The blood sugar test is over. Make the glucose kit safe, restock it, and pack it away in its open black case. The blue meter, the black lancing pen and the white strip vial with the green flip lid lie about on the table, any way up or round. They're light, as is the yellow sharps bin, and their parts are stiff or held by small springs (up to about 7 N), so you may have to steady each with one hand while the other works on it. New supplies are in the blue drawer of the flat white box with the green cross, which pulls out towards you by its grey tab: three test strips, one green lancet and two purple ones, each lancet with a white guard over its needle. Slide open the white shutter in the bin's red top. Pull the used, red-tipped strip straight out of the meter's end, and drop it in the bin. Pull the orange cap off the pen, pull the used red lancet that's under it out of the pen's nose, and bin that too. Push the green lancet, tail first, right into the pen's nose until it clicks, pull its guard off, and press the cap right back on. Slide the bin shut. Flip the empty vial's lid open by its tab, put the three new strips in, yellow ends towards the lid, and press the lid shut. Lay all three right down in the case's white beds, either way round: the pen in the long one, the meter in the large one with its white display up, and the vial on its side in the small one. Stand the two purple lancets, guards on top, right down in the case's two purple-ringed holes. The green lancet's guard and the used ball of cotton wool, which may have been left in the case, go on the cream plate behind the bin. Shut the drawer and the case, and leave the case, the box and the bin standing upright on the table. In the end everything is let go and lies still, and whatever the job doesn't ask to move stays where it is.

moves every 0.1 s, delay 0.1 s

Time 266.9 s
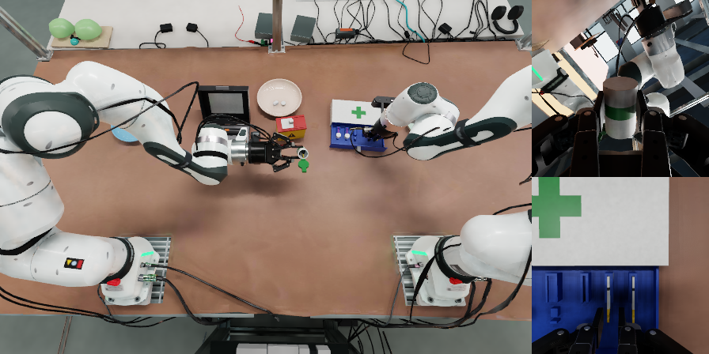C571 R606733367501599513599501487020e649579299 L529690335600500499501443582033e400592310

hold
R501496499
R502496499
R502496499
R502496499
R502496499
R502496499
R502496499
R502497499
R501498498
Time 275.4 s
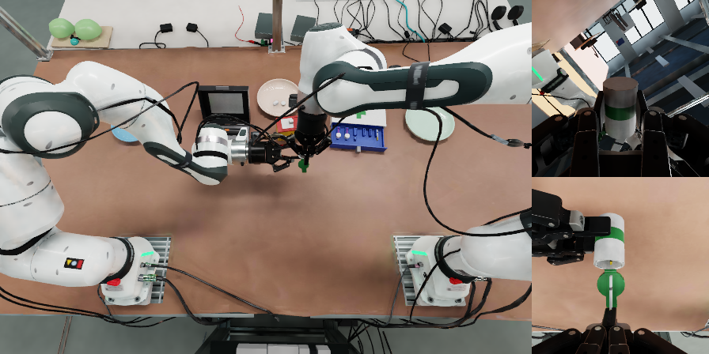C571 R528675318499590456600500497002e627574291 L529691335600500499501443582033e400592310

R498503504499499500498
R498505507
R498508510
R498511513
R498516516
R496520518
R495522519499497500498
R495524519499496500498
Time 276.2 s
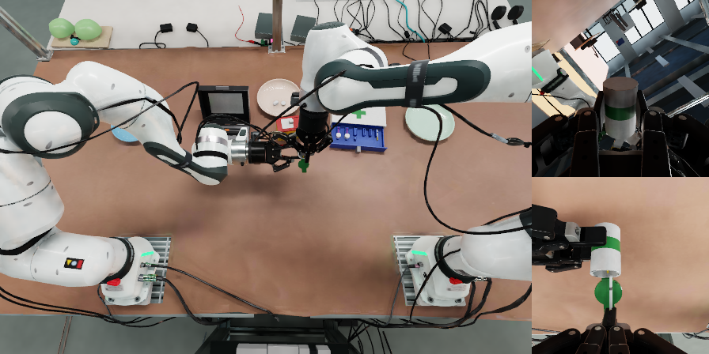C571 R529677321498590455600500495002e627575293 L529691335600500499501443582033e400592310

R494519516499496500498
R494515514499496500498
R494511512500496500498
R494509510500496500498
R495509510501496499498
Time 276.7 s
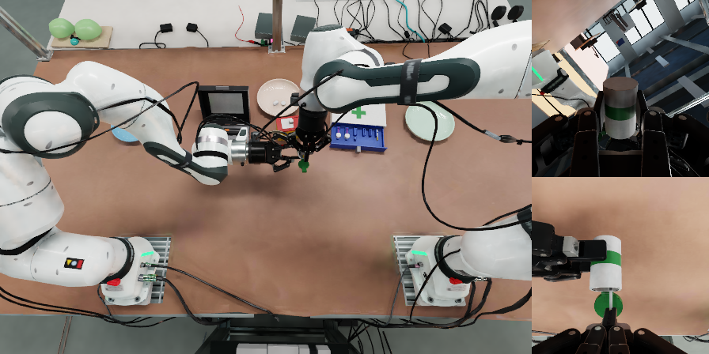C571 R529680323497589454600501495002e627577296 L529691335600500499501443582033e400592310

R495509509501497499498
R495509507
R497507505
R499505503
R501503502
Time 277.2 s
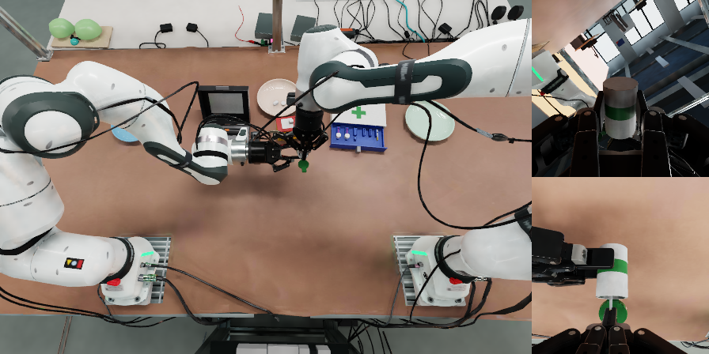C571 R527682325499589455600501499002e626579299 L529691336600500500500443582033e400592310

R502502501 L501498498
R502501500 L501497498
R502500500 L502496498
R502500500 L501496498
R502500500 L501496498
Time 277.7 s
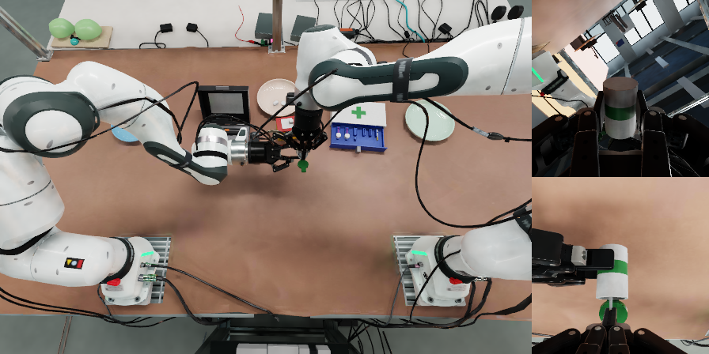C571 R527682325499589454600500498002e626580300 L529691336600500500500443582033e400592311

R503500500 L501496498
R503500500 L501496498
R503500500501500500514 L501496498
R503500500501500500513 L501496498
R503500500501500500513 L501497498
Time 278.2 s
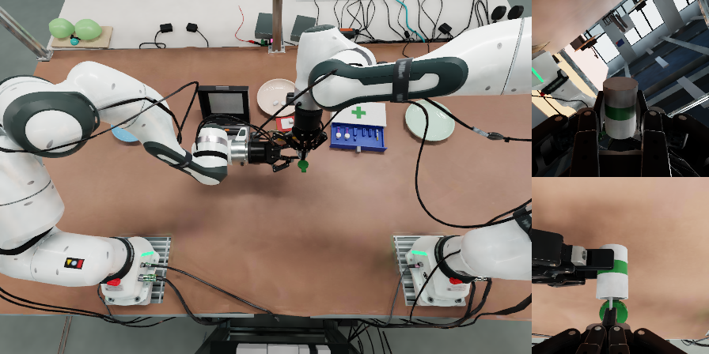C571 R528682326499589455600500498014e626580300 L529690335600499499500443582033e400592311

R501499498
R501499498 L498503501
R501499498 L498503501
R501499498 L498503501
R501499498 L498503501
R501499498 L498503501
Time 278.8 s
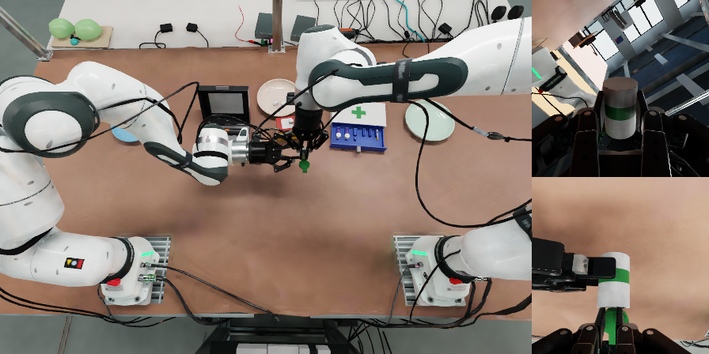C571 R528682326499589455600500498015e626580300 L529690335600499499500443582033e400592310

R501499498 L498503501
R501498498 L498503500
R500498498 L499503499
R499497498 L499502499
R498486495 L499502499
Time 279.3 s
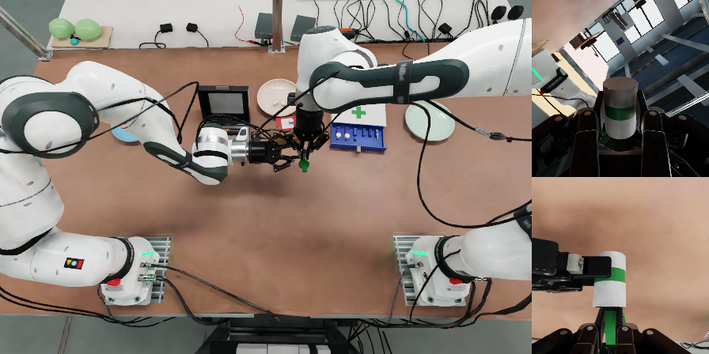C571 R528682326500590456600499498015e627579298 L529690335600500499501442582033e400592310

R497476491
R512471495501500500504
R528470500504500499500
R550491512508501498500
R566512522512501498500
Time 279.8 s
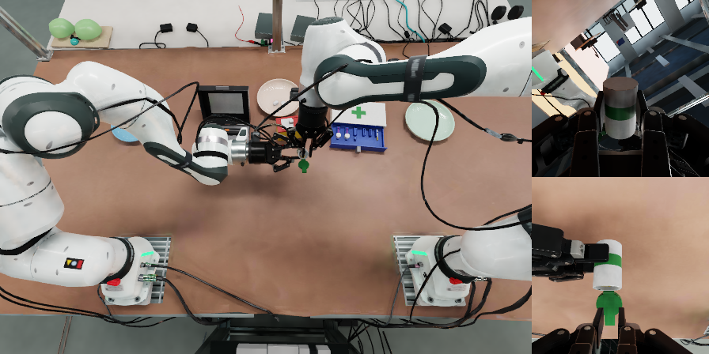C571 R533675326499591459600500496019e629575292 L529691335600500499501443582033e400592310

R574529529514501498500
R576538531515501499500
R575539531515501499500
R573537532515501499500
R571535533516501499500
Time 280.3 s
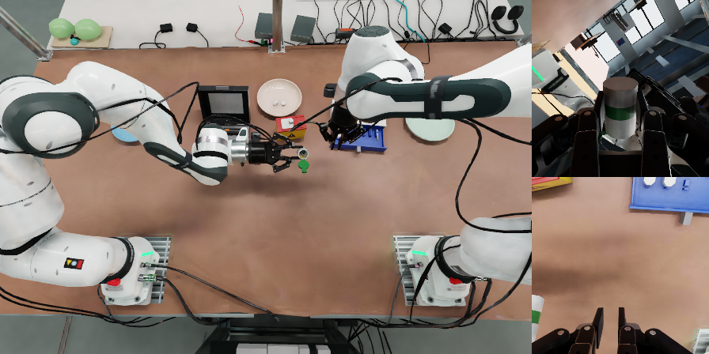C571 R564691340500597478600498492019e632567276 L529691335600500499501443582033e400592310

R569533534516501499500
R568532534516500500500
R568532535516500499500
R569533536516499499500
R569534537515498498500
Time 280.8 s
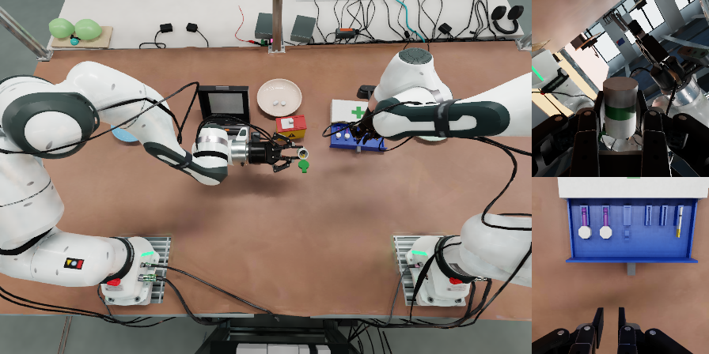C571 R592706353500600498599499487019e634566272 L529691335600500499501443582033e400592310

R563534535514498498500
R556534533512498499500
R536537527509499502500
R520540522505499503500
R503537516502499504500
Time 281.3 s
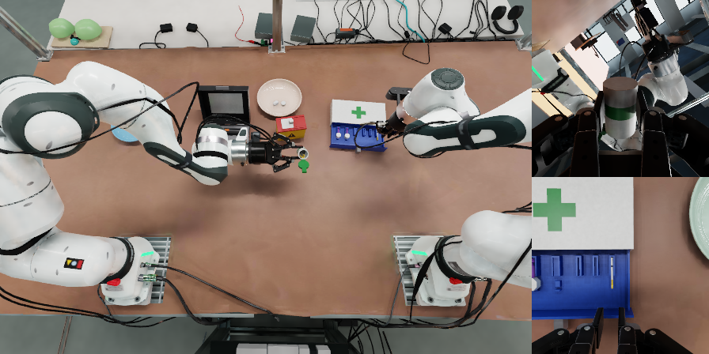C571 R615717363504599514599498487019e640567278 L529691335600500499501443582033e400592310

R492534512500499503500
R486523510499498503500
R485514511
R487507511
R490505511
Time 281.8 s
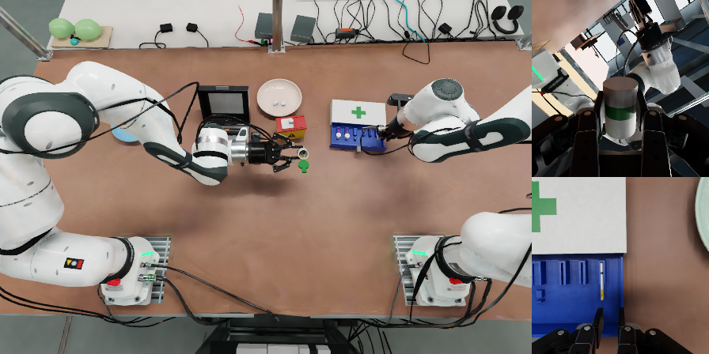C571 R615722363501599514599501486019e645570286 L529691335600500499501443582033e400592310

R490505510
R491506509
R492506507
R494506505
R498505502
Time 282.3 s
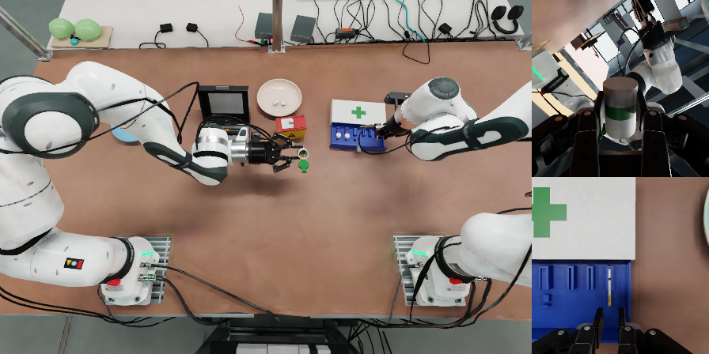C571 R612723365501599515599501488019e646571288 L529691335600500499501443582033e400592310

R500503501
hold
R502498499
R501497499
R501497498
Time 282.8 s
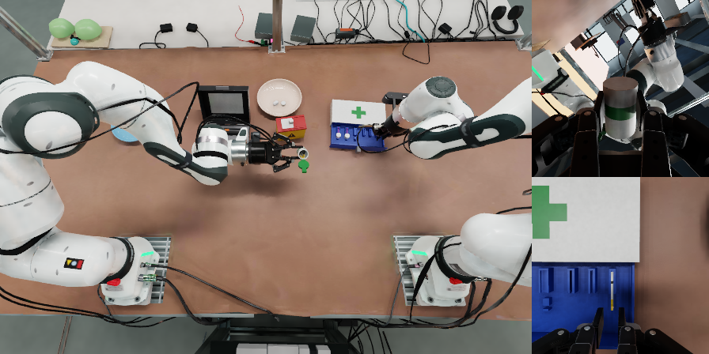C571 R612724366501599514599501488019e647572290 L529691335600500499501443582033e400592310

R501497499
R501497499
R501497499
R501497499
R501497499
R502497499
R501497499
R501498498
R500499498
R500500497
R500500497
R500501497
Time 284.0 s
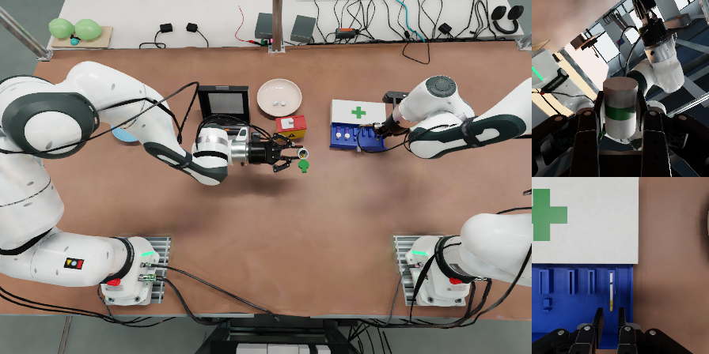C571 R612724366501599514599500488019e646572289 L529691335600500499501443582033e400592310

R500500498
hold
hold
hold
R499506502
R498511504
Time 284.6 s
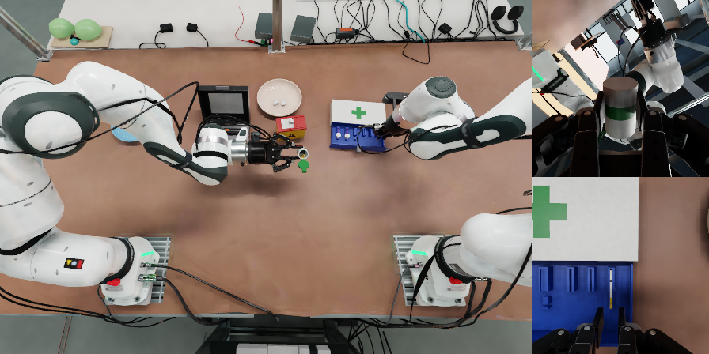C571 R613724365501599514599500488019e646572289 L529691335600500499501443582033e400592310

R498518505
R498525506
R497528506
R496530507
R495525508
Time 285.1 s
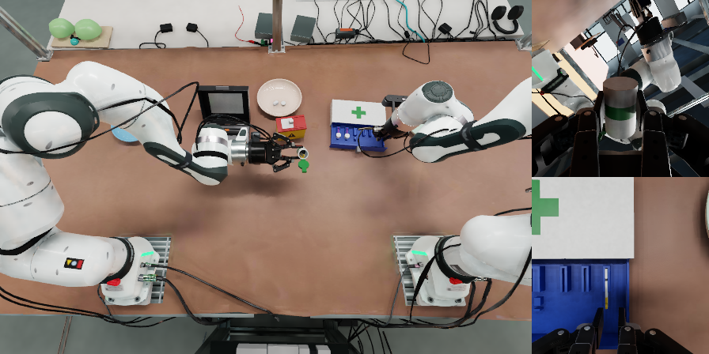C571 R614727364504599514599498487019e646573291 L529691335600500499501443582033e400592310

R495520509
R495515509
R495512509
R495511509
R496511507
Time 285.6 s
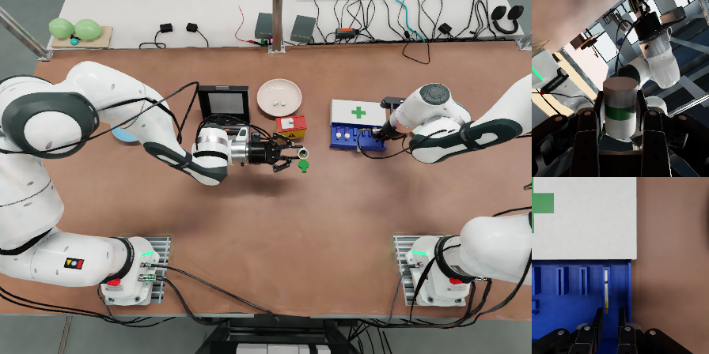C571 R613730366502599514599499488019e647576295 L529691335600500499501443582033e400592310

R497510504
R498507502
R499503500
hold
R501497499
